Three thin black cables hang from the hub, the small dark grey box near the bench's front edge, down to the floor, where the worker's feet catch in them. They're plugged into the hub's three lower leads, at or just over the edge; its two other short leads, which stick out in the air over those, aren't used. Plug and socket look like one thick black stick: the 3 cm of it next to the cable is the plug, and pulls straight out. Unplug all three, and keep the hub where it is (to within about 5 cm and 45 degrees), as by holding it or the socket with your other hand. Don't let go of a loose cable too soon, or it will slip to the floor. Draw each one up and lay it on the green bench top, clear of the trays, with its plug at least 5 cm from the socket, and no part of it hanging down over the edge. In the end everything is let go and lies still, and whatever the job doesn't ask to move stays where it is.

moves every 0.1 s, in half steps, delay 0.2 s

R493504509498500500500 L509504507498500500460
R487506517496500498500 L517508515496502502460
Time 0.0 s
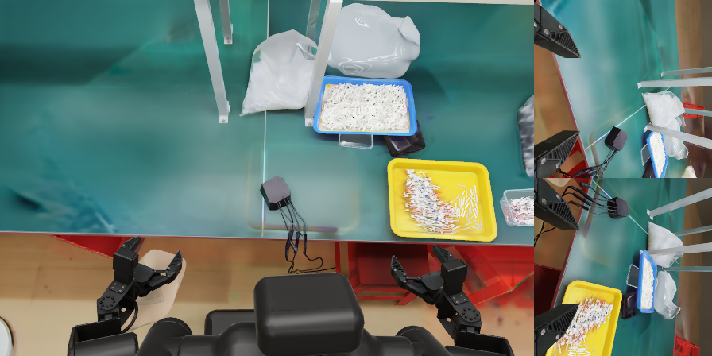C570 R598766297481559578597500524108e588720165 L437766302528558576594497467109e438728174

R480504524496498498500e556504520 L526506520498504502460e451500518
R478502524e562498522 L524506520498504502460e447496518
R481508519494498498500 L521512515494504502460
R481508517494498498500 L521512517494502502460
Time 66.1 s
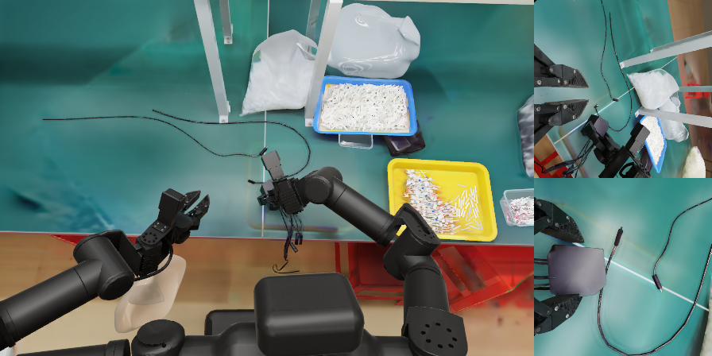C570 R512815350486594532591500541079e584734286 L461761330536562570589500454021e382681235

hold
L500504500e500504502
L506520502498498500500e499518512
L512544503496496500500e500540528
L524566502494494500500e503562540
L534586496492492501500e507582548
L547600489490492501500e516598549
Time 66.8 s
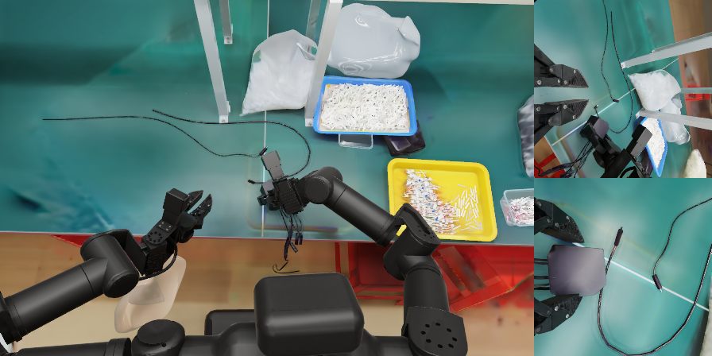C570 R512815350486594532591500541079e584734286 L464770331533563570591500458021e383691241

L557610480488490501500e527614546
L570620465486488501500e541628537
L580624448486486501500e556634526
L592618435484486501500e569634515
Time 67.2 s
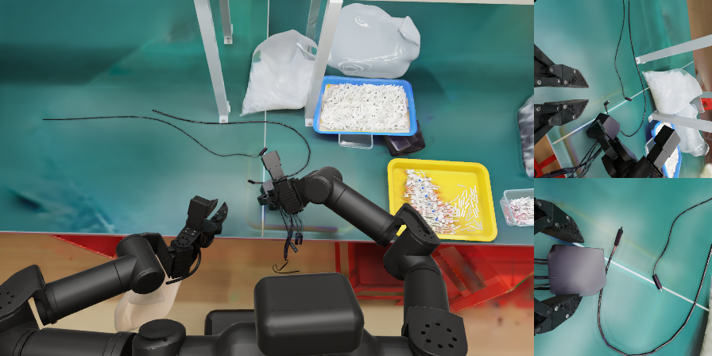C570 R512815350486594532591500541079e584734286 L476791328526568569594499466021e390713248

L601610421482486503500e582630500
L606594412484486503500e591622487
L605578404484488503500e596608475
L601562402484488503500e598592467
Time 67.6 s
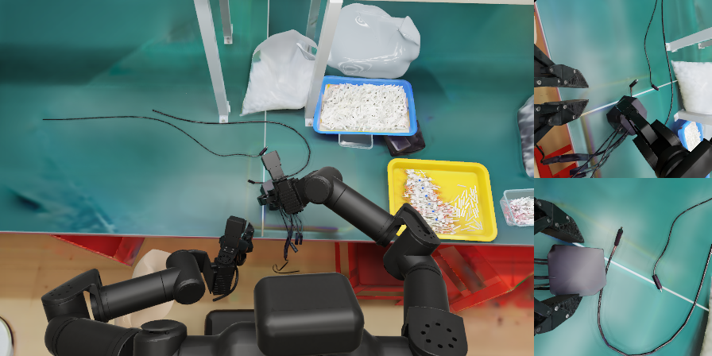C570 R512815350486594532591500541079e584734286 L493809316517574565597499476021e404735250

L596544407486488503500e596576463
L586530414488490503500e587560462
L569520429490494503500e572542465
L550512446492496501500e552528472
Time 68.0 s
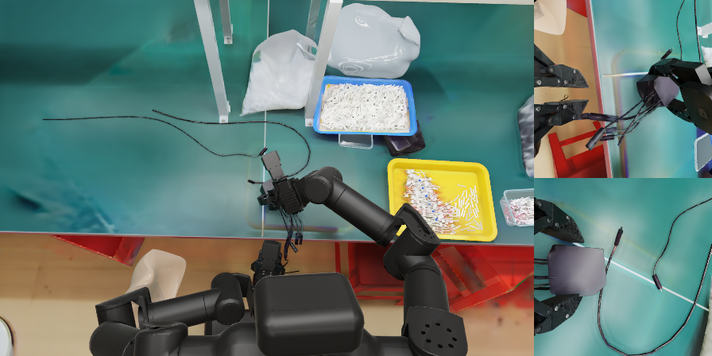C570 R512815350486594532591500541079e584734286 L512818299509579560599500485021e421751244

L530506466494496500500e533516484
L511504483e514506493
L502504496
L500504498
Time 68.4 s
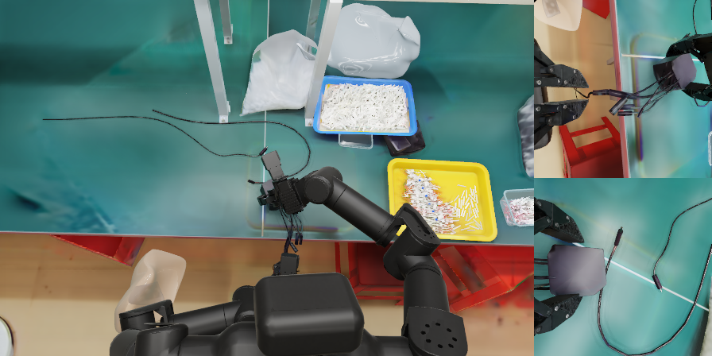C570 R512815350486594532591500541079e584734286 L519819292508582557599500487021e430756240

hold
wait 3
L500504506
L499508512500502500500
L497508520e495492536
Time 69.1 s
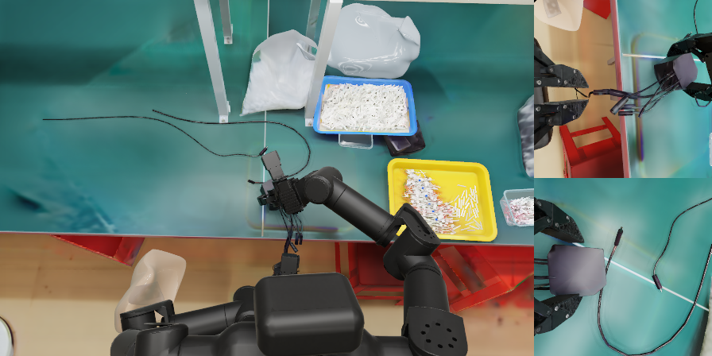C570 R512815350486594532591500541079e584734286 L519819292508582557599500487021e430756241

L497506516500502502500e493492541
L495506516
L497506514
L497506514502502500500
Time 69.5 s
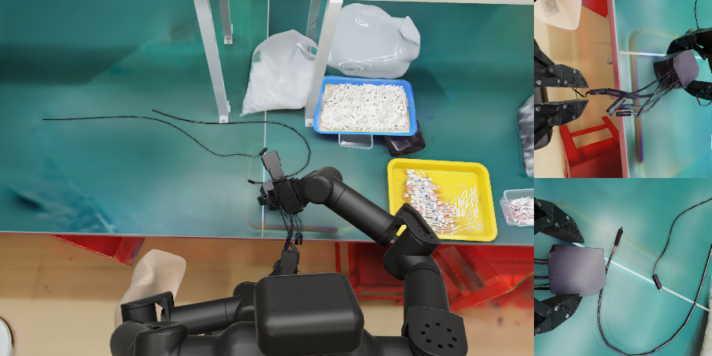C570 R512815350486594532591500541079e584734286 L519821294508582556599500486021e430755246

L499506514e496492526
L497506514e496492530
L497504514
L497504512
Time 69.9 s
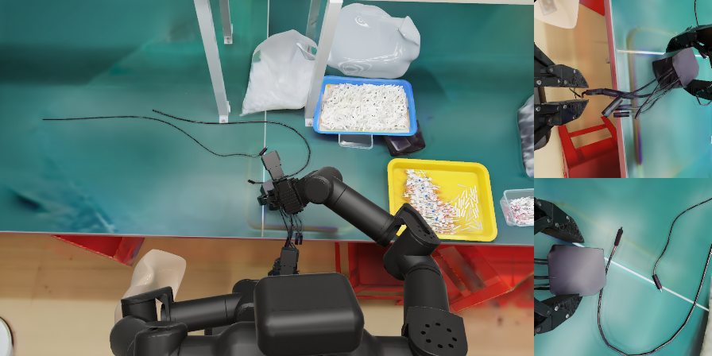C570 R512815350486594532591500541079e584734286 L519822297509582557599499485021e429755248

L498504506
L499502508
L501502510
L501502512
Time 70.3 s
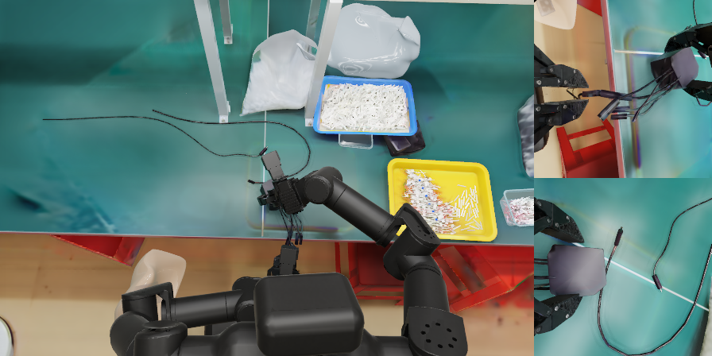C570 R512815350486594532591500541079e584734286 L518823298509582557599500485021e430754251

L501504512e501496518
L501504512e501496520
L501502512
L503502510
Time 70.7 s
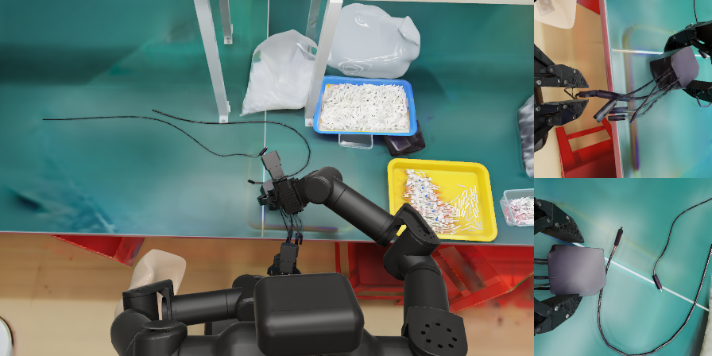C570 R512815350486594532591500541079e584734286 L518824300508582557599500485021e430754252

L503502508
L500502506
L500500504500502500479
L500500504500502500479
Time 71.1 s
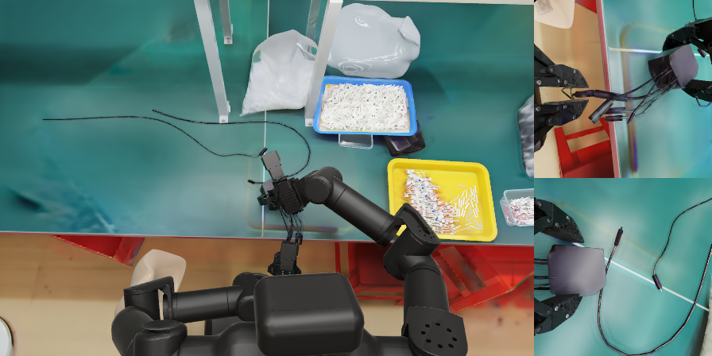C570 R512815350486594532591500541079e584734286 L519825301509582557599500485021e430754253

L498498504500500500486
L500500500500500500491
L498500500500500500491
L498500500500500500491
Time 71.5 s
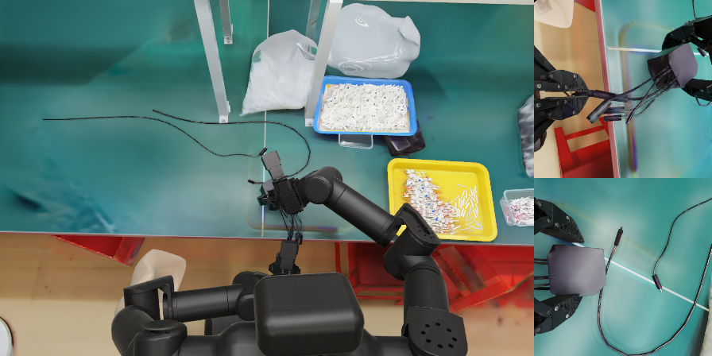C570 R512815350486594532591500541079e584734286 L519825301509582557599500485010e430754253

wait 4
L501502490
L501502482
L500504472
L499506464
L502508466
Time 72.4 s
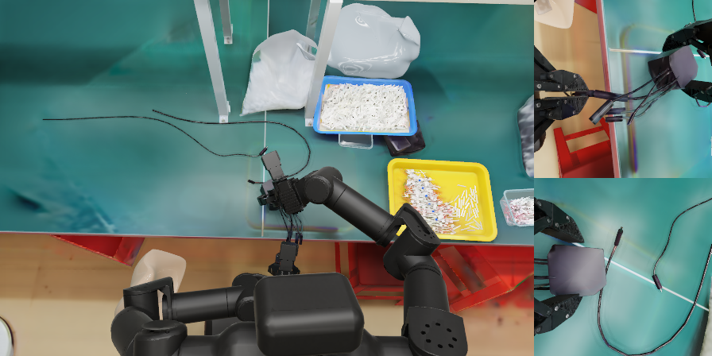C570 R512815350486594532591500541079e584734286 L518824300508581558599500486010e430754253

L503510460
L502510450496504500491
L502512442494506500491
L500510450494504500491e494498496
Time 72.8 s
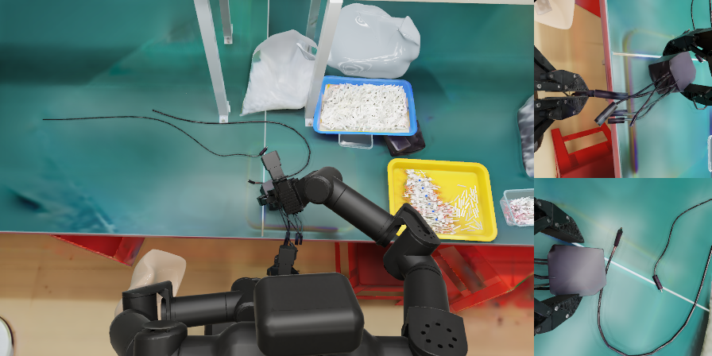C570 R512815349486594531591500541079e584734286 L518825295509581558599500485010e428753251

L470470506502512500491e454472525
L448438534506524500491
L432420557510528499491
L434414561508528497491
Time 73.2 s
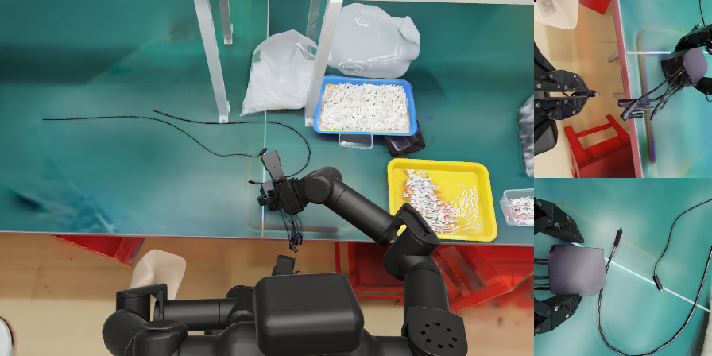C570 R512815349486594531591500541079e584734286 L511819294516581556596500473010e418746253

L429414569514516499491
L431412573520502501491
L435416567522490500491
L437418569526482500491
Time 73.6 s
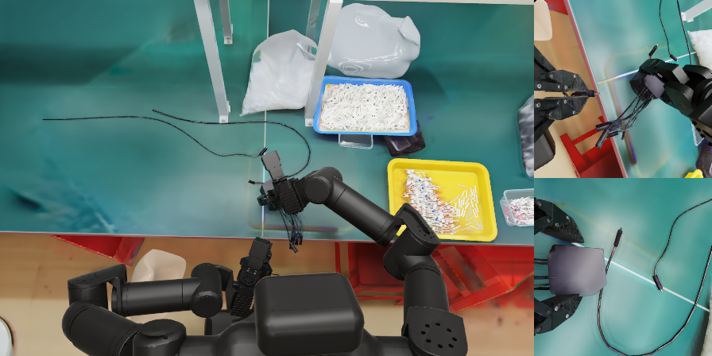C570 R512815349486594531591500541079e584734286 L498804305521577561593502464009e404733257

L437420569526478500491
L437422569526476500491
L437420571528476500491
L437420569526478500491
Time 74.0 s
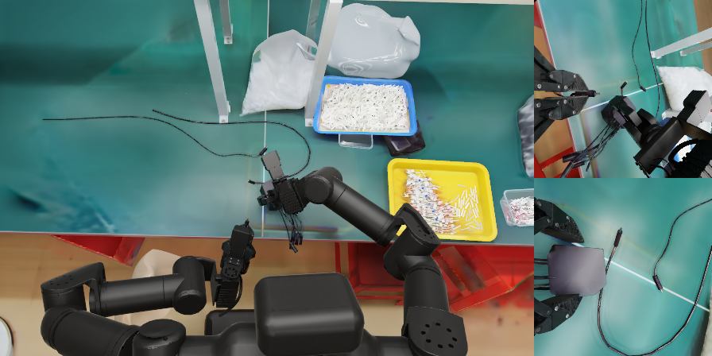C570 R512815349486594531591500541079e584734286 L485788319511564576598508479009e397725255

L435420569526478500491
L435418571528478500491
L435420569526478500491
L433418569526478500491
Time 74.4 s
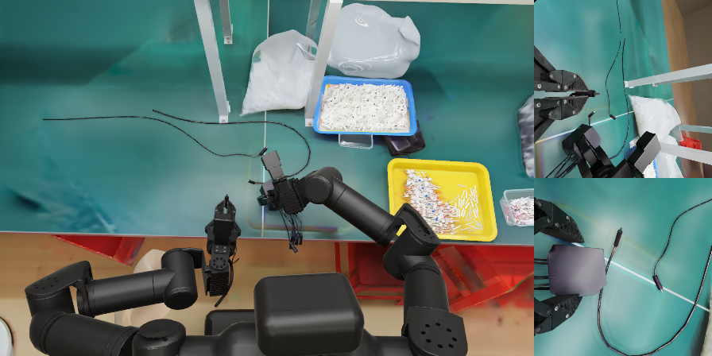C570 R512815349486594531591500541079e584734286 L471771334496547588599510499009e393720254

L431418567528476502491e494490494
L429418565528476502491e496494496
L428422557526476500492
L424420556528476500492
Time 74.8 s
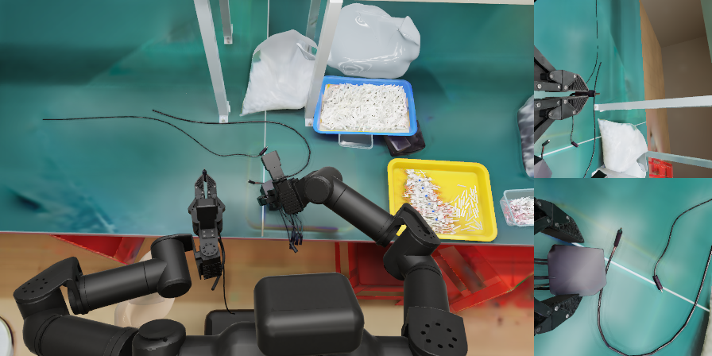C570 R512815349486594531591500541079e584734286 L459756346483532593599510514009e392717254

L422418554528476500491
L419416550528476502491
L417414546528476502491
L417416542528476500491
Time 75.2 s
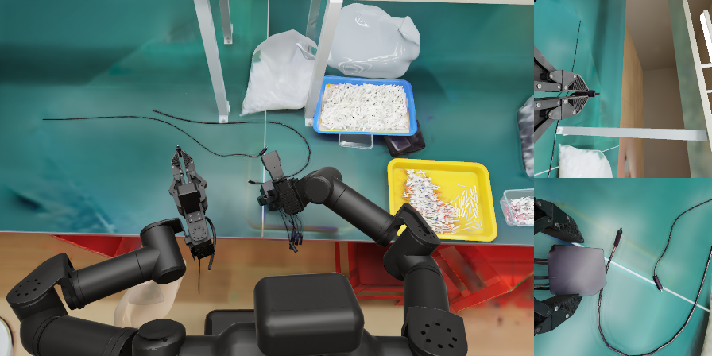C570 R512815349486594531591500541079e584734286 L443740356468514594595505532009e391715255

L415416538520480501491e492484495
L414418534514486503491e483468487
L410414529510490503491
L410416525506492504491
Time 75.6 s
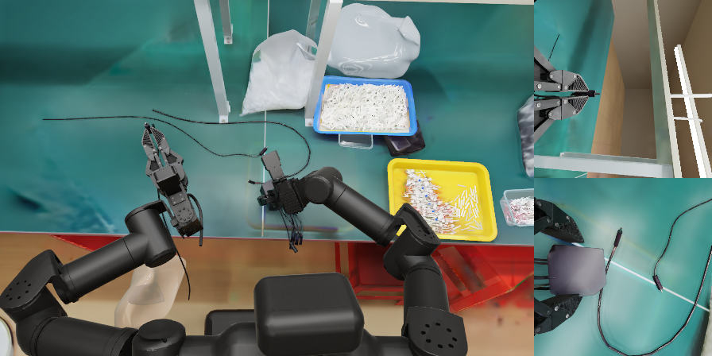C570 R512815349486594531591500541079e584734286 L427724364456500590590500544009e389710254

L409410521506492504491
L409412519506492504491
L407412515506492504491
L405412511506492504491
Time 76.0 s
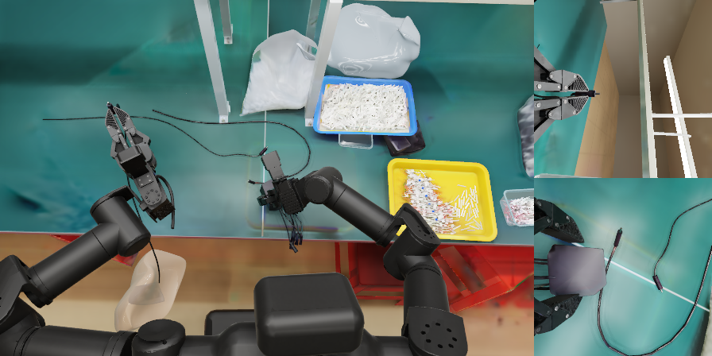C570 R512815349486594531591500541079e584734286 L409708368452497587587501549009e385697249

L404414505506492504491
L404414501506492504491
L404414497506494504491
L404414497506494504491
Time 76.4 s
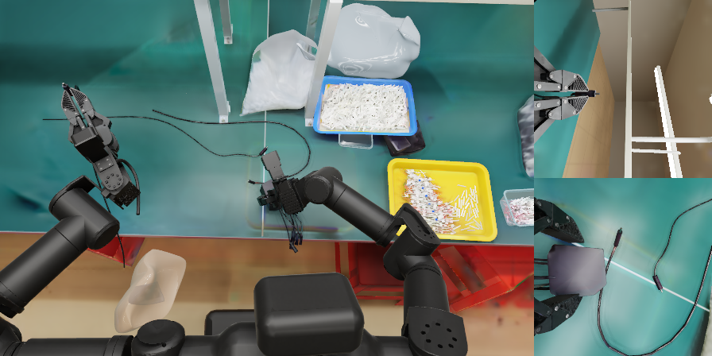C570 R512815349486594531591500541079e584734286 L390692370448494585585501552009e383685242

L401416495506492504491
L403416495506492504491
L403418495506492504491
L403416493506492504491
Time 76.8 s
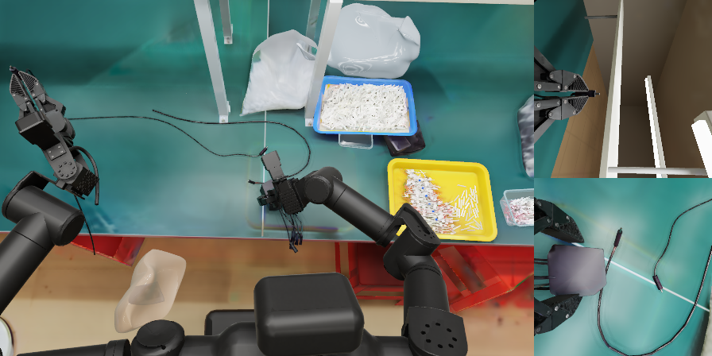C570 R512815349486594531591500541079e584734286 L369675370445490583583501556009e383675235

L401416493504492502491
L401416493506492502491
L401414493506492504491
L403418493506492504491
